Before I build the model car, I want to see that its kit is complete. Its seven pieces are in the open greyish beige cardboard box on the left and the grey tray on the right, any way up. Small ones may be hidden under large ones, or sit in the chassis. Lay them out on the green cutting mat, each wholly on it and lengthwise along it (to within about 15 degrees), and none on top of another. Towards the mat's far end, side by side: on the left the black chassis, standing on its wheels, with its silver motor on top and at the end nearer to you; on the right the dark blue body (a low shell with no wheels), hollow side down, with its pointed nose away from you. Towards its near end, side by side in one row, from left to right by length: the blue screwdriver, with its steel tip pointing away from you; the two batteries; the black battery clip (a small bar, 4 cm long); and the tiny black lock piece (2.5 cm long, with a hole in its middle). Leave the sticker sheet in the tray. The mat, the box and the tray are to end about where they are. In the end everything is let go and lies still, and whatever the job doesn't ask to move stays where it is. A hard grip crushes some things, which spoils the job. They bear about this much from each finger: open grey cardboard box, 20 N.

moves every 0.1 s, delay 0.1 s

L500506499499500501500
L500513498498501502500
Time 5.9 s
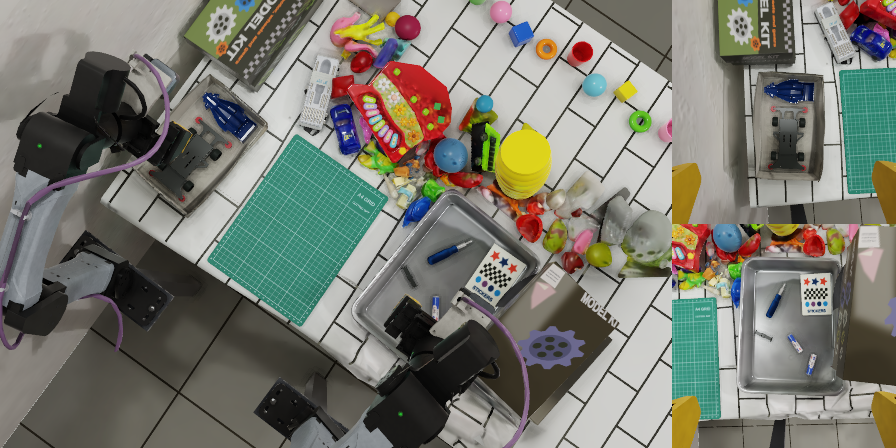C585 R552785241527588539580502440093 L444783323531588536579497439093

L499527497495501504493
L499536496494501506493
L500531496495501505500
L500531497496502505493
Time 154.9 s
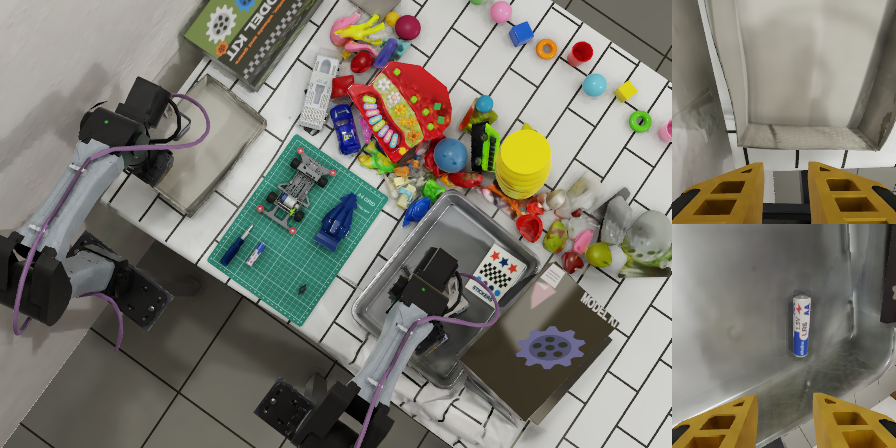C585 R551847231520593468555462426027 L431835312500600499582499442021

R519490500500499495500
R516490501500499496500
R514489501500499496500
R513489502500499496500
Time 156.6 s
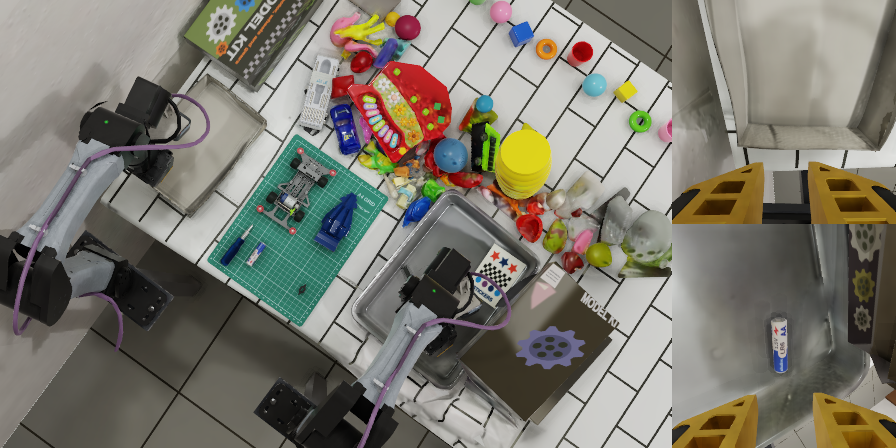C585 R556845231523592467554460426027 L431835312500600499582499442021

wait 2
R501503499
R503507498
R506516495
R509524493501501499500
R508525493
R506527493
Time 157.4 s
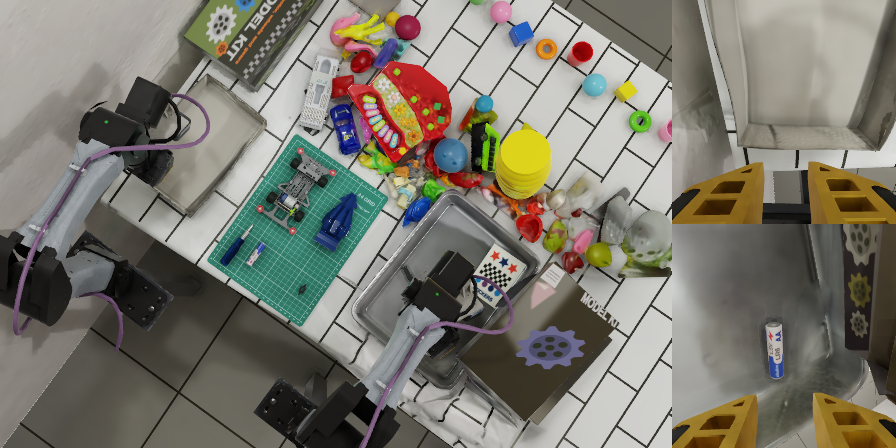C585 R558847230523592467553460425027 L431835312500600499582499442021

R506526496
R506525496
R505521496
R503520497
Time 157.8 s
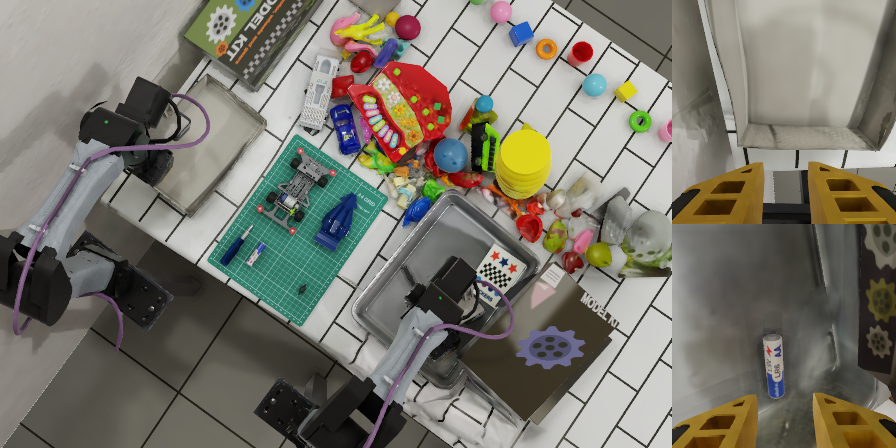C585 R559851229523592467553460425027 L431835312500600499582499442021

R502519497
R501519497
R500520496
R500520496
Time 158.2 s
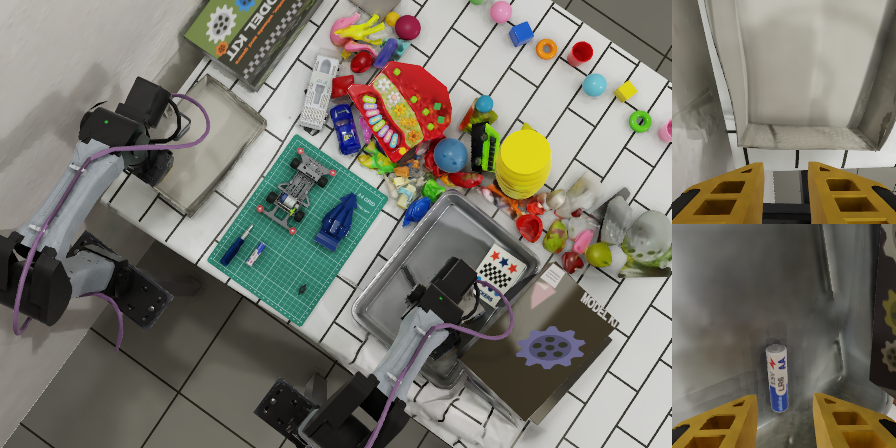C585 R560854229523592468553460425027 L431835312500600499582499442021

R500519496
R500517496
R500514496
R500513495
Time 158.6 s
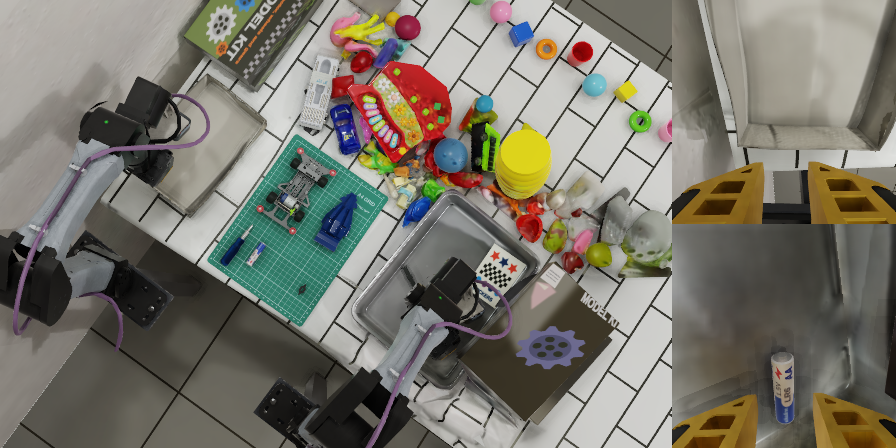C585 R560856229523592468553461425027 L431835312500600499582499442021

R500512495
R499512495
R499509496
R500505499
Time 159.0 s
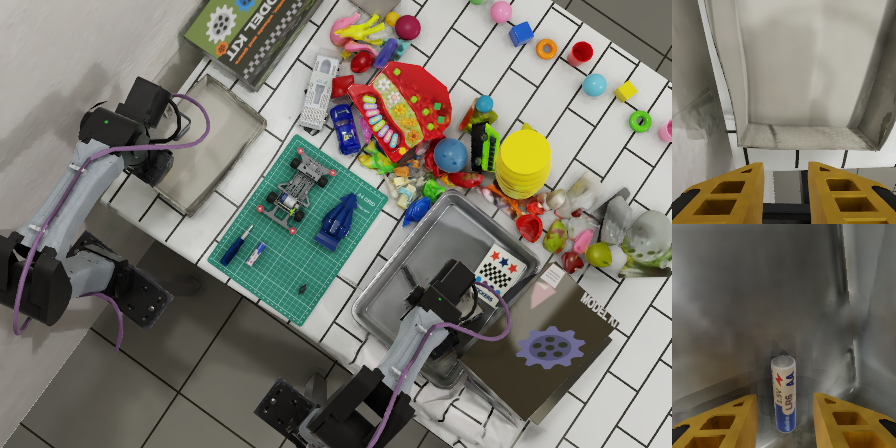C585 R560858228523592467553460425027 L431835312500600499582499442021

R501502500500501500473
R501501500500501500473
R500501500500501500489
R499500500500501500489
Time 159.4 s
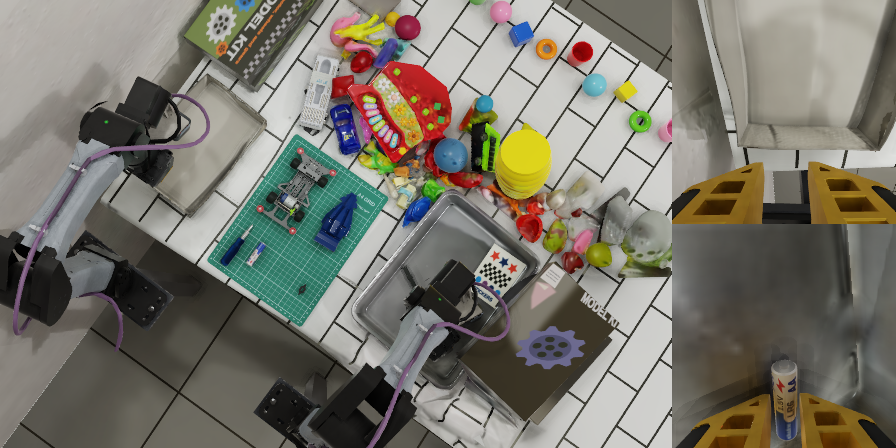C585 R560859228523591467553460425012 L431835312500600499582499442021

R499500500500501500489
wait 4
R497495503
R495489505500500501490
R492475509
R490461512
R486447518
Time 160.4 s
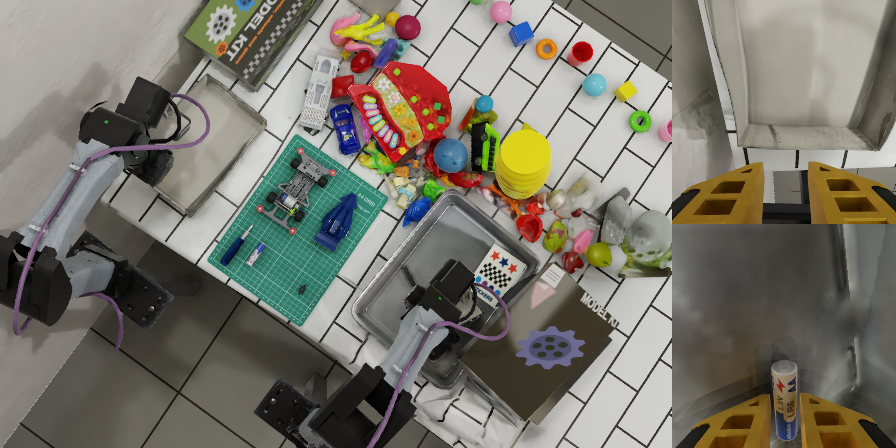C585 R559858228523591466552459425012 L431835312500600499582499442021

R482438518502499501490
R471443516504498502490
R462451514505498503490
R464466508504498504490
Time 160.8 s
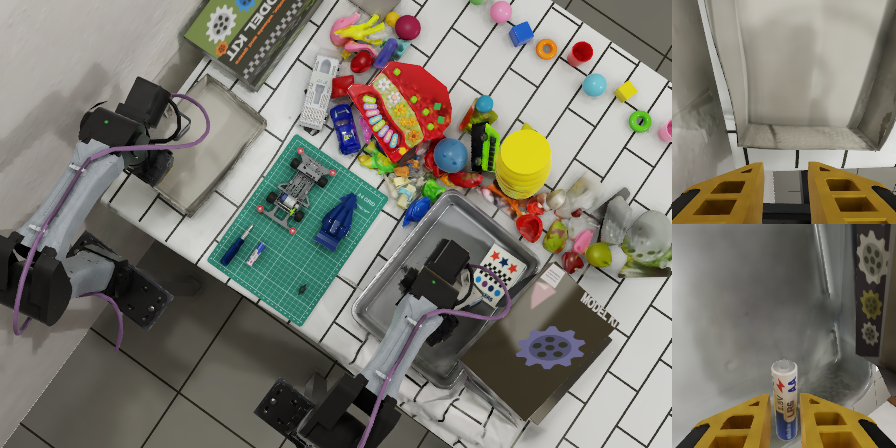C585 R556844235525591468553459426012 L431835312500600499582499442021

R461477509505498505490
R458483512507497505490
R455485515509496505490
R451489515510496506490
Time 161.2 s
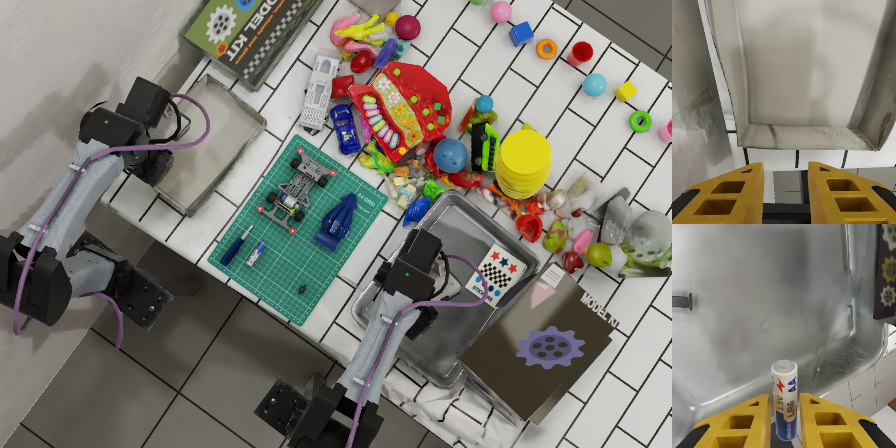C585 R546840240525593472557462427012 L431835312500600499582499442021

R449493511509496507490
R449496509508497508490
R449497511508496508490
R450497512509497509490
